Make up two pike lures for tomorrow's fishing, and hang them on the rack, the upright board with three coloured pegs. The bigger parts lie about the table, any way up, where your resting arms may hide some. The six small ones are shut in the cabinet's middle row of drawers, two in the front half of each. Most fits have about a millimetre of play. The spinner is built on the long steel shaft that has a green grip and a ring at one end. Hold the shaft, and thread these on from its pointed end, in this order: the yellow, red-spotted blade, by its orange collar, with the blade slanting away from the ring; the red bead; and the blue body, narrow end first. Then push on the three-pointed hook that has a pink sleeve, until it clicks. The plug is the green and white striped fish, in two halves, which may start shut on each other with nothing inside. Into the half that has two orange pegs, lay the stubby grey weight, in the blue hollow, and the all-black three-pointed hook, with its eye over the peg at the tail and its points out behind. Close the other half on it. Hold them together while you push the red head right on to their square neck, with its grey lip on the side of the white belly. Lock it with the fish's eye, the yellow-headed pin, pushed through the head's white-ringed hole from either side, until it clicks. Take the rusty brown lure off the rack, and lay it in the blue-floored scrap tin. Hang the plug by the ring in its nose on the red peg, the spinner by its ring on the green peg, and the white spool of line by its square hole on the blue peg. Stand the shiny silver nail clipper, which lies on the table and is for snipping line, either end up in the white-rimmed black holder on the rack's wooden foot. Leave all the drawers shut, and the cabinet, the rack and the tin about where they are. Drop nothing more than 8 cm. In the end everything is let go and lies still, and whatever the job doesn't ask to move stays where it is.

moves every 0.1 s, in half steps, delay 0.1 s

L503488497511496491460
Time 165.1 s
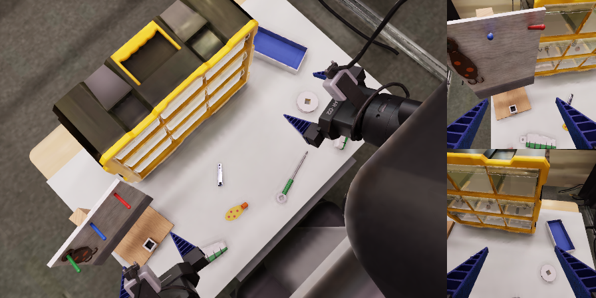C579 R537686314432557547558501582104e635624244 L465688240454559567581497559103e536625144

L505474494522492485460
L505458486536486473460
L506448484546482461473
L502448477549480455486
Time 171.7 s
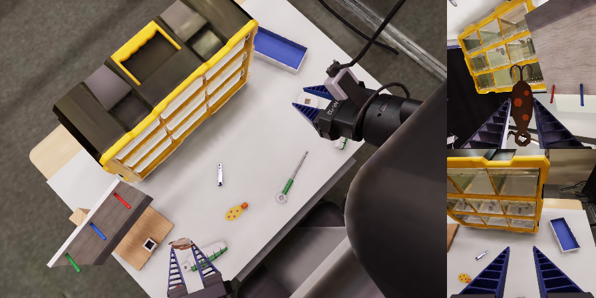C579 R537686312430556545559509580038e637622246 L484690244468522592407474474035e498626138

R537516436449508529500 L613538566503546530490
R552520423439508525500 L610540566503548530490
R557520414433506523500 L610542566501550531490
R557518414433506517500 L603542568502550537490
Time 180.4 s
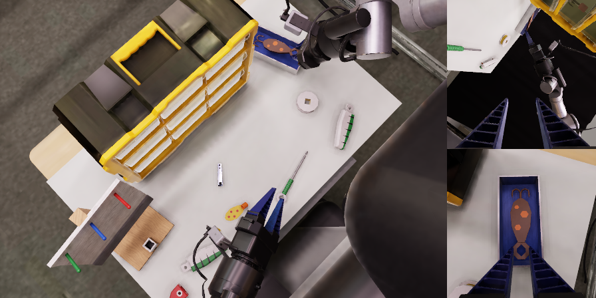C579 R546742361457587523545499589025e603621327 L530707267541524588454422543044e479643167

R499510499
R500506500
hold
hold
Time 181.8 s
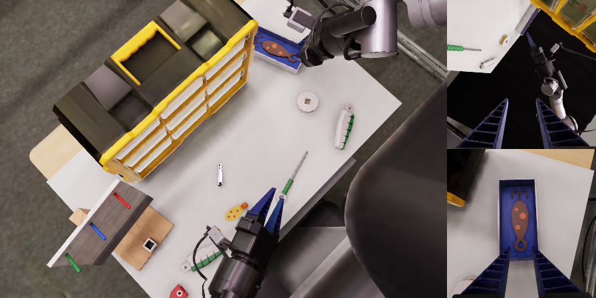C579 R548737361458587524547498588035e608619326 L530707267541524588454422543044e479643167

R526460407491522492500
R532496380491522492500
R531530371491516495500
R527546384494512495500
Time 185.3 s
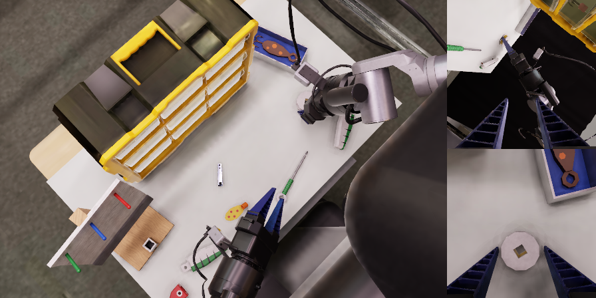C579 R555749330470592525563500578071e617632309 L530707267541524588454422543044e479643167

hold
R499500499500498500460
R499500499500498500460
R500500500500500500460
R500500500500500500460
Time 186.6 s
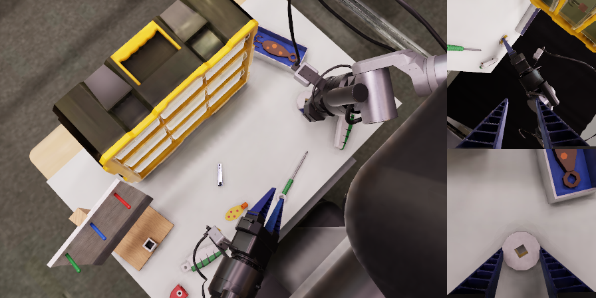C579 R555748330470592524562500578054e617632309 L529707267541525588455422544044e478641165

R470440465 L440486450489508533500
R445440430 L422484437486510542500
R421456403499494504490 L408490432485510543500
R416474396499486504490 L406496431486510542500
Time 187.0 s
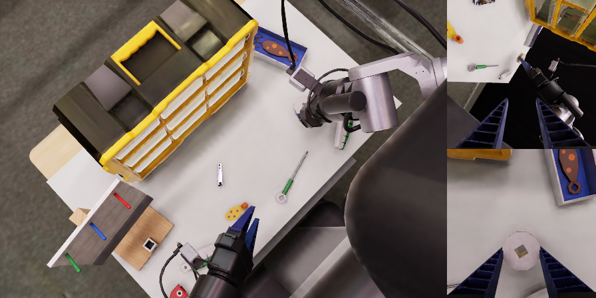C579 R549738321470592525562499578054e619632308 L515706256537544582479418553044e469629156

R416490390499480504490 L401508431486510544500
R415496395502474504490 L401514431485508543500
R418508395500470503490 L399518432485508543500
R420520397500470503490 L398522434484510545500
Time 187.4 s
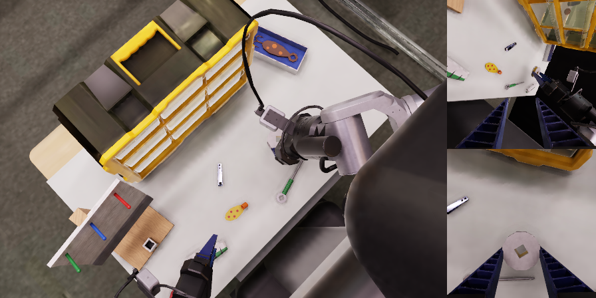C579 R531736299464591520548500588054e611641300 L494708241525562574509422562044e462614149

R441538422503468503490 L399526435481510550500
R458552442503466503490 L401528436481510553500
R483550477503482500490 L424522450482510552500
R496540496 L440518462481510550500
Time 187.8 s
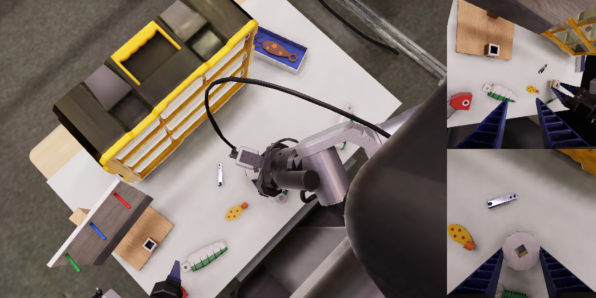C579 R520744284459590512528500596054e600647295 L473714228503577563542441570044e463606144

R502526504 L471508481487508537500
R499514501 L487504493491506527500
R497506500 L497502497495502512500
hold
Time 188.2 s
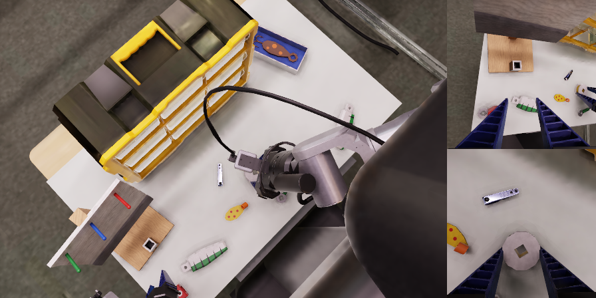C579 R520749284459591512527499596054e598648293 L466716224486581556558461571044e469608140

hold
hold
hold
R500500500500500500514 L519506515500500500528
R500500500500500500514 L538514532500500500528
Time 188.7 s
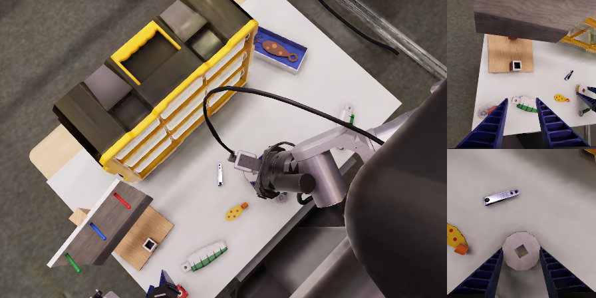C579 R519749284459590512527499596054e598649293 L467716224485582556558461572049e469610141

R500500500500500500512 L566522561500512506516
L583530576499522510500
R508476497 L593536588502542515500
R515454495 L590542585502560524500
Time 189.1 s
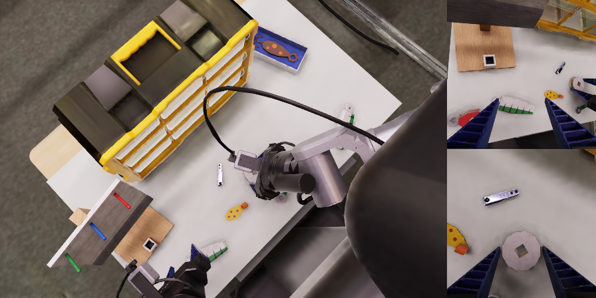C579 R520748284459591512527499596066e600648294 L481721237488581558569465563071e473623147

R533430506500492506500 L587546585507562525500
R549416523499482510500 L587548585512560522500
R574436552499478510500 L584552585516558521500
R584454571500478511500 L582554586521556522500
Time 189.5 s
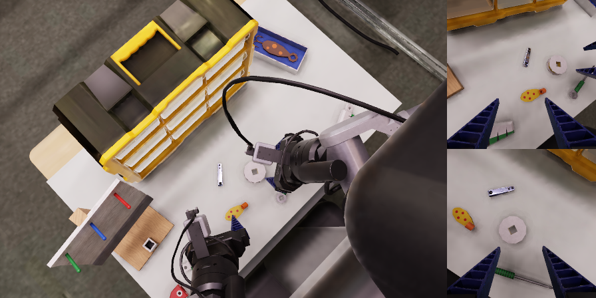C579 R529735288455589508518500598066e612639301 L500730256503575566595477523071e476638161

R594474581503484508500 L576556583524554524500
R588482578502488507500 L570558578525550526500
R572492563500494503500 L549550559519538520500
R553498551 L530542538513526515500
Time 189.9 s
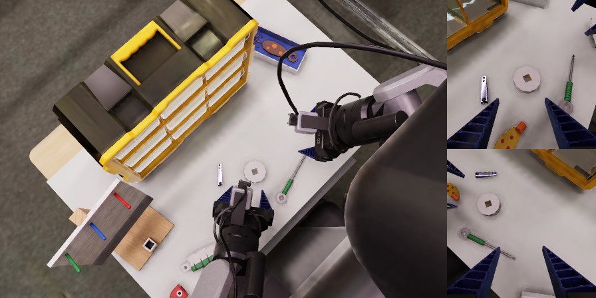C579 R547729303449586503506500600066e627622312 L517740274519563575598493481071e485649176

R525500523 L509524517507512510500
R509500508 L500512500
L498506496
hold
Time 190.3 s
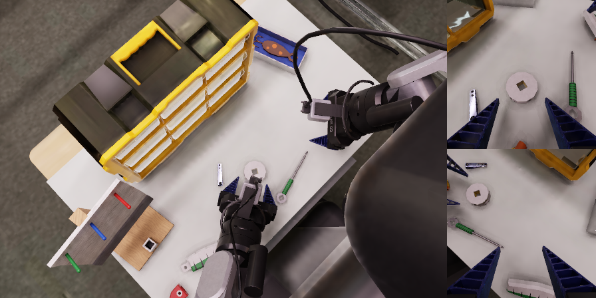C579 R552729308449586503506500600066e629617314 L519744278521561577596500473071e492652180

hold
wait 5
L502508510
L504514520503500500500
L504512522506500500500
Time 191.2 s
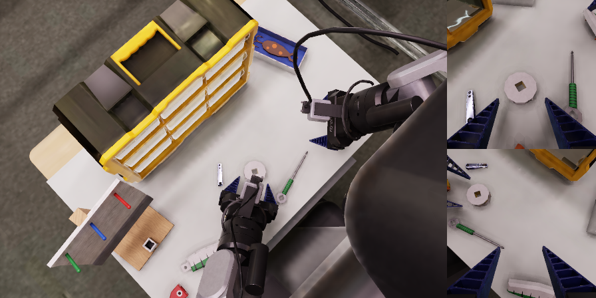C579 R552729308449586503506500600066e629617314 L520745279522560577596500473071e494652181

L499512510
L499512507
L500510508
L500506511
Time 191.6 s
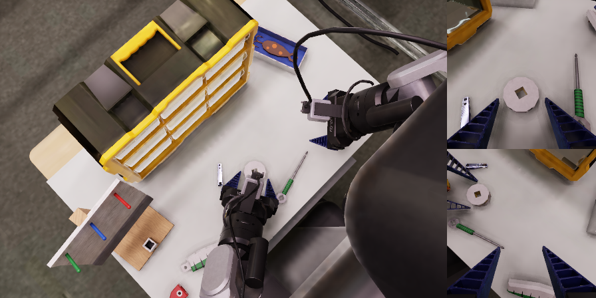C579 R552729308449586503506500600066e629617314 L521747282522559578596500473071e499654185

L499506510
L499506510
L499506510
L498504509
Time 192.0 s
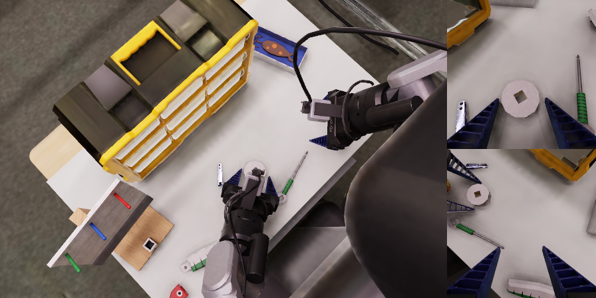C579 R552729308449586503506500600066e629617314 L521748284522559578596500473071e501654187

L499502504
hold
hold
hold
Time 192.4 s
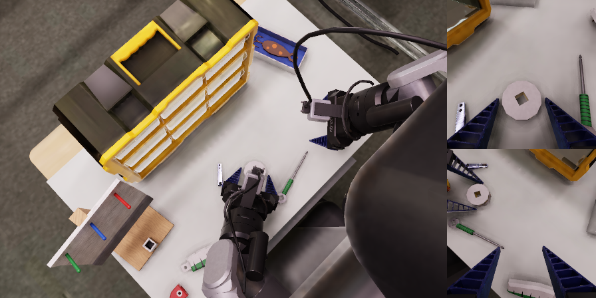C579 R552729308449586503506500600066e629617314 L521749285521559578596500473071e501654189

hold
L499500501500502500460
L499500501500502500460
L500500500500500500460
L501500499500500500460
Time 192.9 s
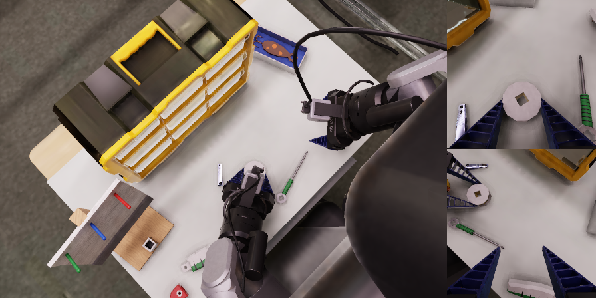C579 R552729308449586503506500600066e629617314 L521749285522559578596500473053e501654189

L501500499500500500460
L501500499500500500460
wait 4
L499476499
L497452497500500503490
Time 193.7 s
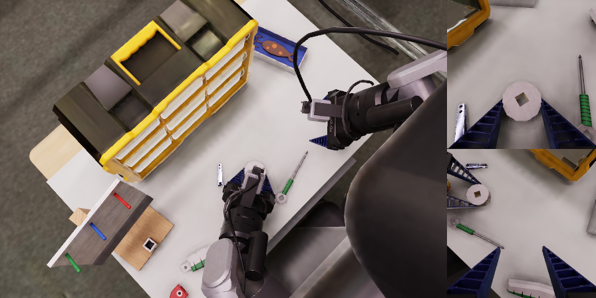C579 R552729308449586503506500600066e629617314 L521748284522559578596500473053e500654187

L475424480511510521490
L454408458521518536490
L441406440522516539490
L438400443519512536490
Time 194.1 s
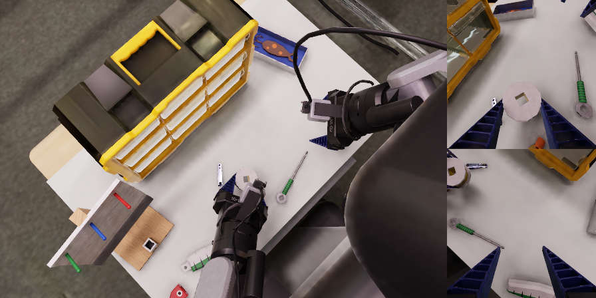C579 R552729308449586503506500600066e629617314 L513734277517556581592521466053e490649172

L434396445519512536490
L435394446520512535490
L434398445517512532490
L430398444517512532490
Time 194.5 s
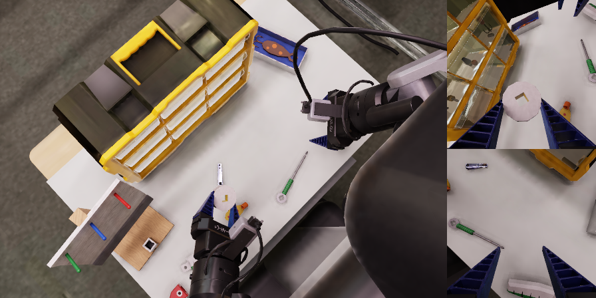C579 R552729308449586503506500600066e629617314 L499713265511549587578549462053e489637152

L427398447518512533490
L424402444517510535490
L423402445517510537490
L423400448517512537490
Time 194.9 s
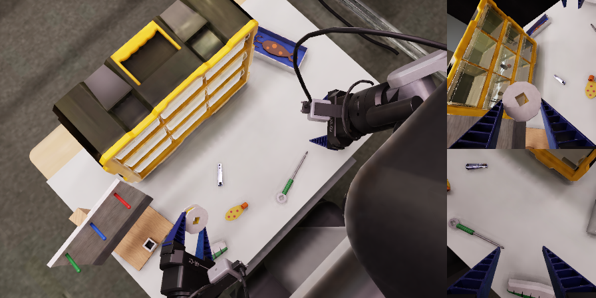C579 R552729308449586503506500600066e629617314 L485692253509539591558572463053e497625137

L420402448512508525490
L416404450508504515490
L413418461503502508490
L410430471
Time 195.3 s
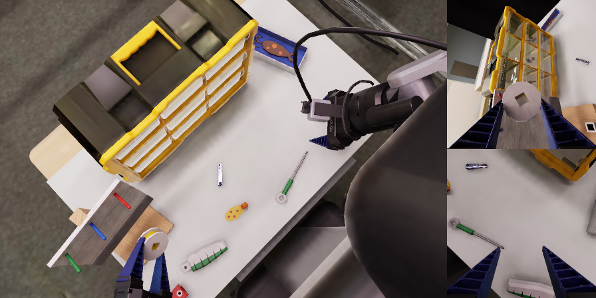C579 R552729308449586503506500600066e629617314 L468672243508533594544583467053e500616131

L429472495
L448512515
L477512517
L492502506
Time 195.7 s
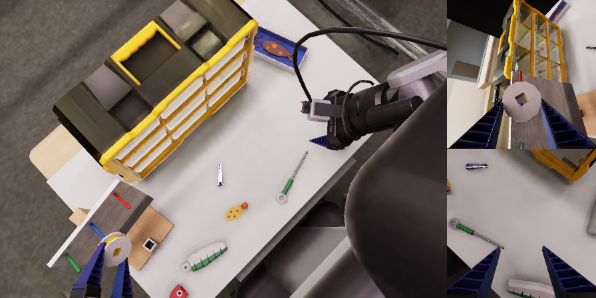C579 R552729308449586503506500600066e629617314 L455668242508533594543584467053e492613132

hold
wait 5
L496504504
L492506509501500499490
L488510510
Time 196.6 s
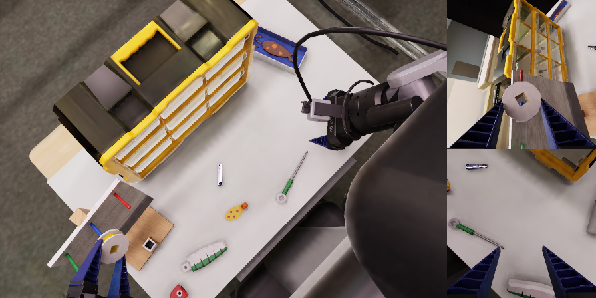C579 R552729308449586503506500600066e629617314 L454668243508533594543584467053e490614133

L485512511
L481516515
L481516515
L486512509
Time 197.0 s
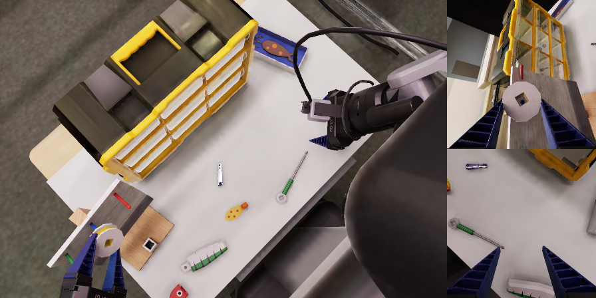C579 R552729308449586503506500600066e629617314 L451671246508533594544584467053e487617135

L489510509
L489510509
L490508507
L492508506
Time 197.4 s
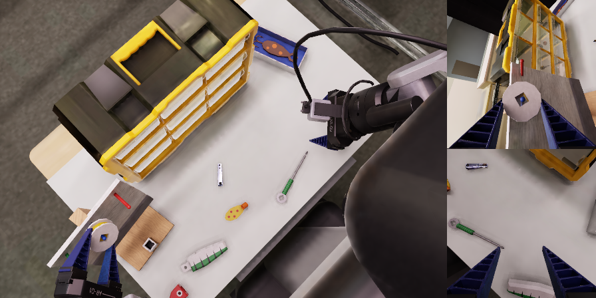C579 R552729308449586503506500600066e629617314 L448673248508533594544584467053e485619137

L493508505
L493508505
L496510504
L496508504
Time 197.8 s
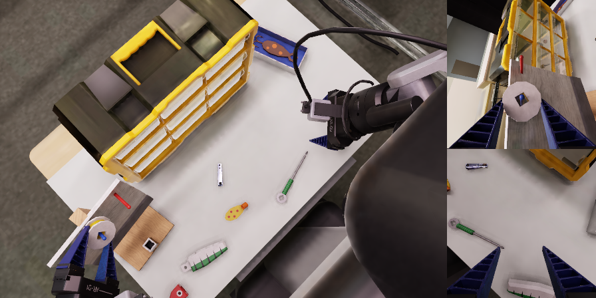C579 R552729308449586503506500600066e629617314 L447675249508533594544584467053e484621138

L499506501
hold
hold
hold
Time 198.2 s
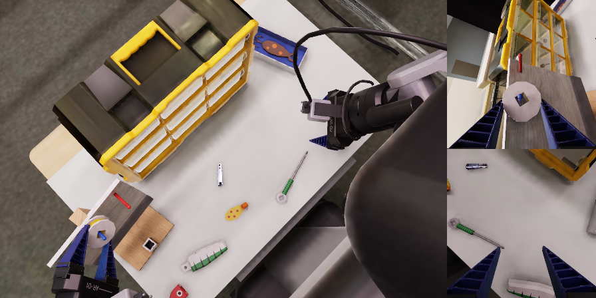C579 R552729308449586503506500600066e629617314 L447675249508533594544584467053e483621139

hold
L500500500500500500514
L500500500500500500514
L500500500500500500512
hold
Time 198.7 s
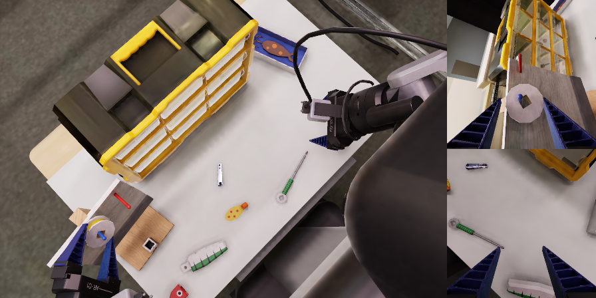C579 R552729308449586503506500600066e629617314 L447676249508533594544584467065e484621139

L499492480
L498484458
L507484439494490486500
L520488431489480471500
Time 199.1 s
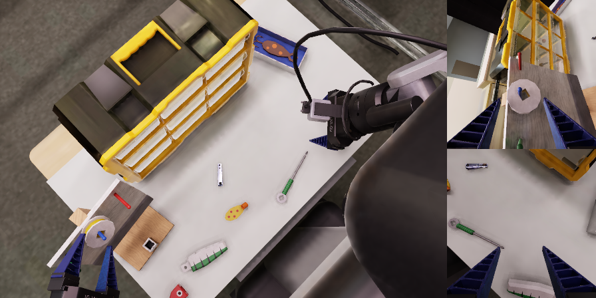C579 R552729308449586503506500600066e629617314 L447674243508533594546582467066e486618136

L552526455482468454500
L574560484478460442500
L594578513481466444500
L589586530482470451500
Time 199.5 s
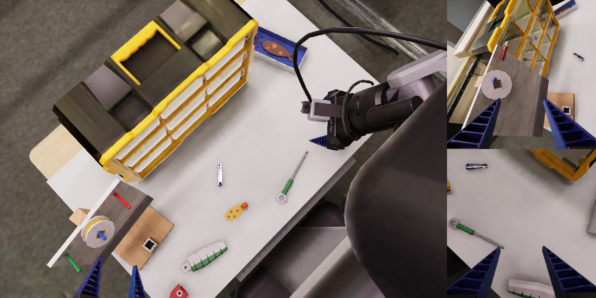C579 R552729308449586503506500600066e629617314 L457682236498545589579556474066e489609131

L584588544485472457500
L581588550485474460500
L577590555487476461500
L572594555487478461500
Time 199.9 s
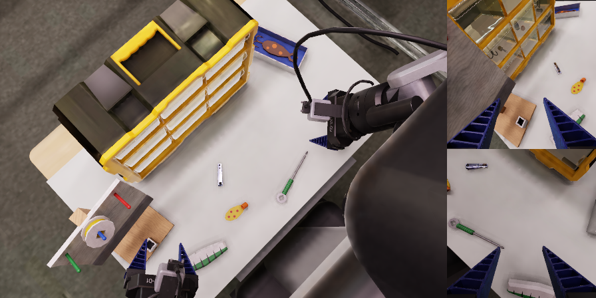C579 R552729308449586503506500600066e629617314 L473701245495556583596525489066e482617137

L569594558487478464500
L565594559487478467500
L564594561493488480500
L557596563
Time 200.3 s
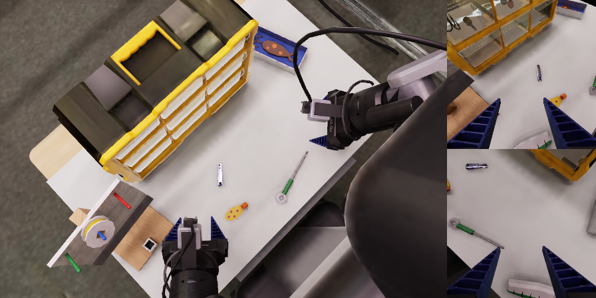C579 R552729308449586503506500600066e629617314 L488721257497564577600500504066e481634152

L551594557
L542590558
L525572547
L511554535
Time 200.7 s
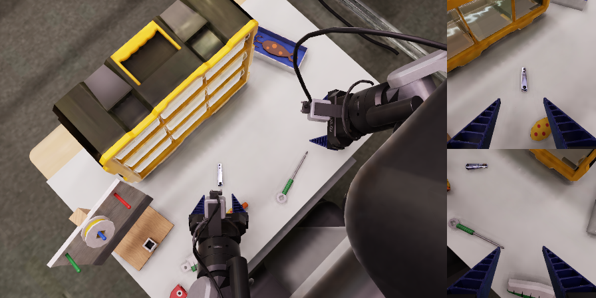C579 R552729308449586503506500600066e629617314 L499739270498564577600498504066e494648166

L499528516
L497508503
L496502499
hold
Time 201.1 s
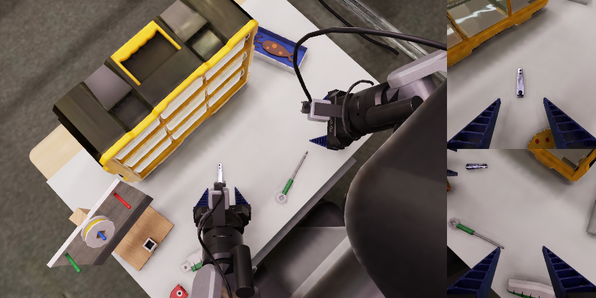C579 R552729308449586503506500600066e629617314 L500744273498564576600499504066e498651173

hold
hold
L496508510497500500460
L497514519497500500460
L498512520499500499472
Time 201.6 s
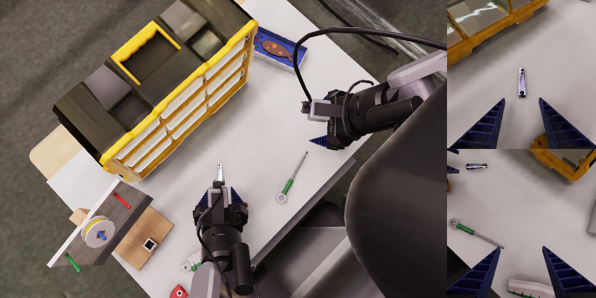C579 R552729308449586503506500600066e629617314 L499745275498565576600499504043e497651174

L498510511499500499491
L499508510
L503508508
L500508508
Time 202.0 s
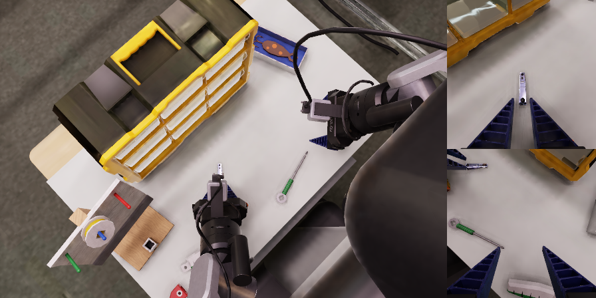C579 R552729308449586503506500600066e629617314 L499747278498566575600499504026e497652178

L499508507
L499508507
L499508507
L497506506
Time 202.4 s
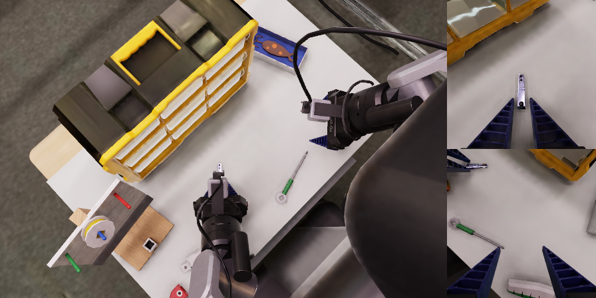C579 R552729308449586503506500600066e629617314 L499749279498566575600498504026e498653181

hold
hold
hold
hold
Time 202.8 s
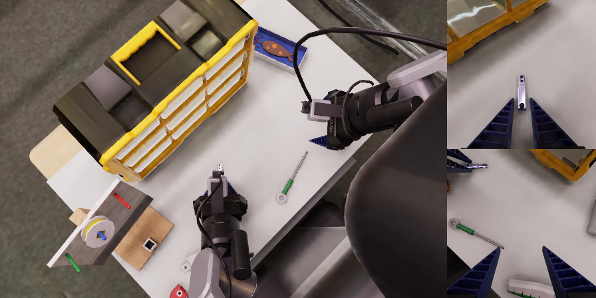C579 R552729308449586503506500600066e629617314 L499749280498566575600498504026e499653182

L500500500500500500475
L500500500500500500475
L500500500500500500488
L500500500500500500490
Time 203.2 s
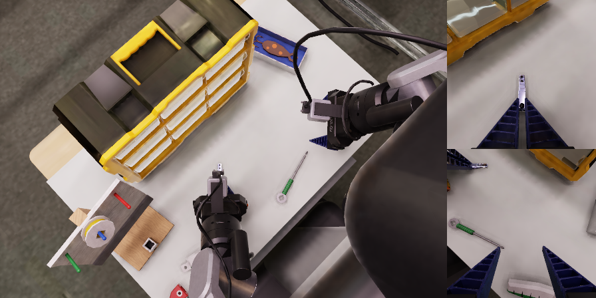C579 R552729308449586503506500600066e629617314 L499749280498566575600498504010e498653181

L500500500500500500490
L500500500500500500490
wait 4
L500478500
L499456499
L500448494497526524490
L499450486491548549490
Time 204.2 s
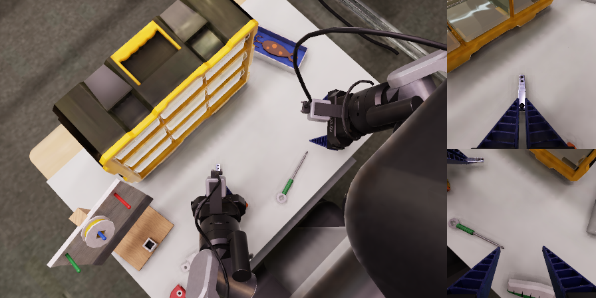C579 R552729308449586503506500600066e629617314 L498744278498567574600503501010e493651178

L490448464487558559490
L488444448486562560490
L476446429484562559490
L474446422481560556490
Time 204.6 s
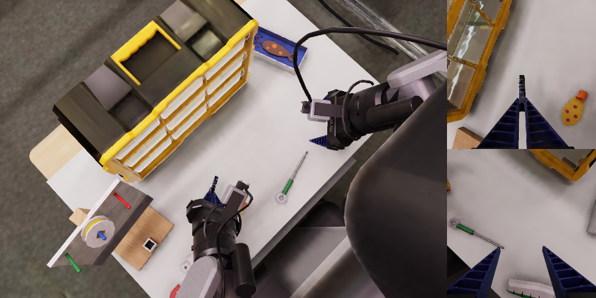C579 R552729308449586503506500600066e629617314 L493734269497574568580542458010e475643174

L462450414478558556490
L459450414478560556490
L451460414477558555490
L448466420474556555490
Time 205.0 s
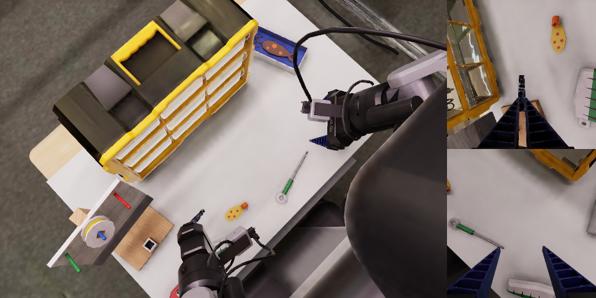C579 R552729308449586503506500600066e629617314 L484725251490581557529557424010e460630169

L443474435471552555490
L442480444468552552490
L439490466467550551490
L435500482466546552490
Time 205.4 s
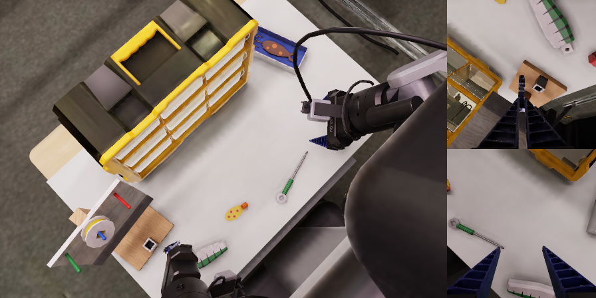C579 R552729308449586503506500600066e629617314 L471720238476586545473539412010e453621170

L441510505467540548490
L444518519468536544490
L464528519481522526490
L482538508492508512490e502518545
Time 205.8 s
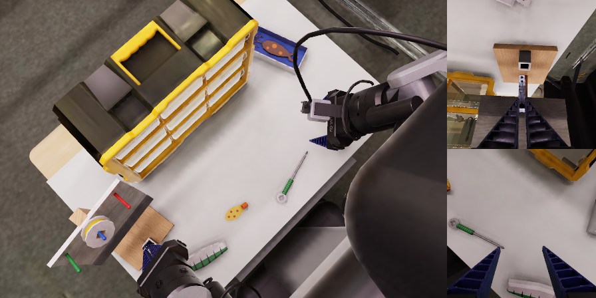C579 R552729308449586503506500600066e629617314 L459722239459584535441504419010e451624180

L494526497495502506490e500508533
L496506499
L498500496
hold
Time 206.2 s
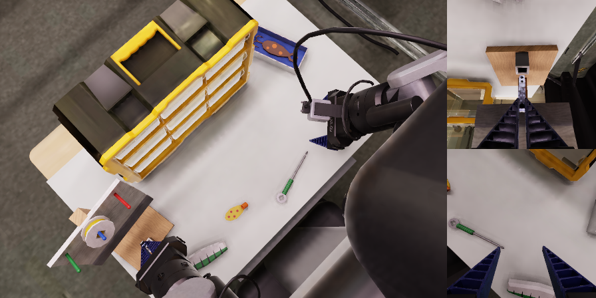C579 R552729308449586503506500600066e629617314 L457726240456583534439500421010e452626185

L501502496
L501502496
L501502496
L500502494
L500502494
L500500497
hold
L501504496
L503508494500500497490
L503516494
L498522496
L500524497
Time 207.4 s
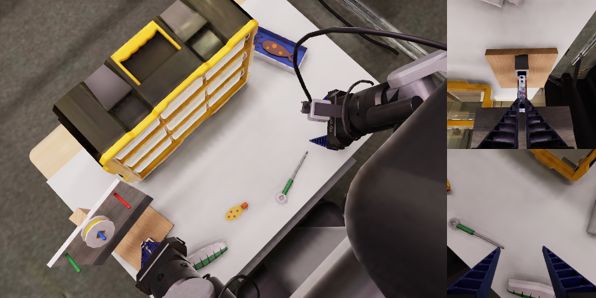C579 R552729308449586503506500600066e629617314 L458728240457584533439500421010e452627185

L501522496
L501518496
L501512496
L501510496
